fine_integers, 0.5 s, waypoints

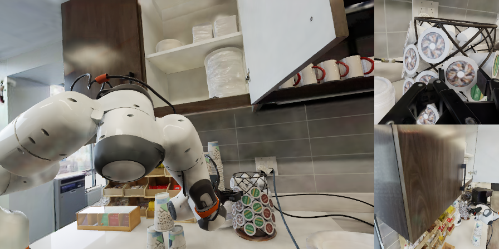R 767 -140 205, 98 -18 -6, -17 -98 9, 47. Camera 7 -603 471, 71 69 8, 70 -71 -9
76660,-14026,20512,21620,-1021,20183,4710

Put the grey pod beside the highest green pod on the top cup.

71756,-13127,21366,21488,-1003,20277,4039
